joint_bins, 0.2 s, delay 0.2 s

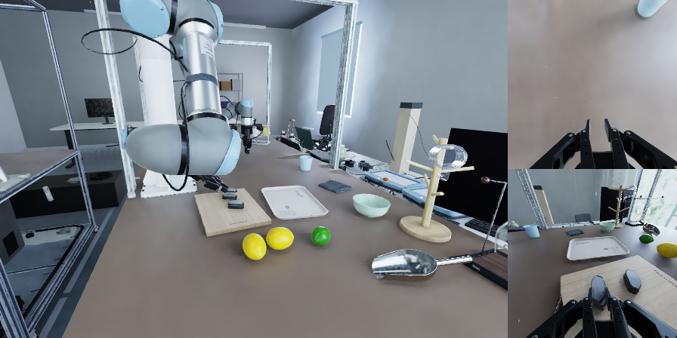R joints -13 -82 118 -123 36 141, 227 -286 64, 78 -25 -57, -31 -95 -1, 29. L joints -38 -123 -97 -90 -115 -61, 469 191 103, 0 0 -100, -1 -100 0, 33. Camera 49 -1247 464, 29 91 -31, 95 -31 0

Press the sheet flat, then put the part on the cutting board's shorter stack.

128 128 126 130 128 128 0 128 128 128 128 128 128 98
